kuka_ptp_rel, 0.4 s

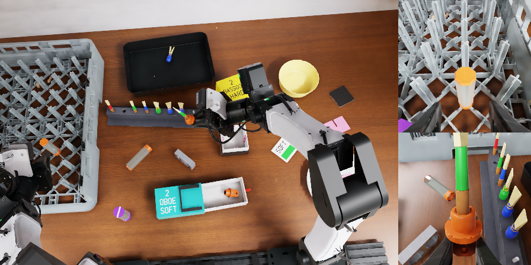R joints 16 107 65 -16 -55 -50, 358 -1 128, 7 88 -48, 100 -8 -1, 19. L joints 48 76 28 7 40 30, 299 405 118, 86 -2 -50, -2 -100 1, 39. Camera 21 11 915, 36 -2 -93, -8 -100 -1

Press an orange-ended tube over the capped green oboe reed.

R: GRIP(15.0)
L: PTP_REL {A1 -1.48, A2 1.78, A3 -1.23, A4 3.32, A5 -1.42, A6 -1.57}
L: GRIP(38.7)
